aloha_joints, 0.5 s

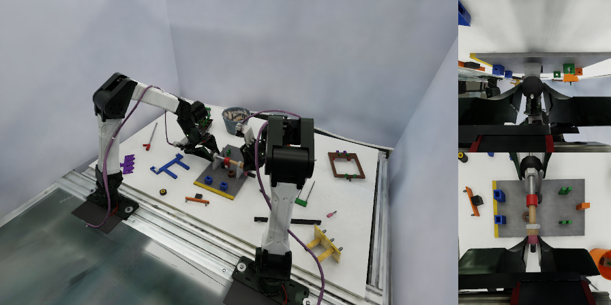R joints 20 105 70 -33 -44 -59, 333 -78 74, 2 75 -66, 100 -2 0, 18. L joints -19 109 73 -43 29 -111, 334 74 67, -1 -52 -86, 100 -1 0, 46. Camera -290 -340 692, 68 37 -63, 47 -88 -1
[-0.329, 1.907, 1.272, -0.753, 0.509, -1.932, 0.52, 0.352, 1.833, 1.230, -0.574, -0.770, -1.036, 0.20]

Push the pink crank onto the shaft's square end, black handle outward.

[-0.330, 1.907, 1.272, -0.754, 0.508, -1.936, 0.01, 0.345, 1.829, 1.226, -0.581, -0.771, -1.043, 0.42]
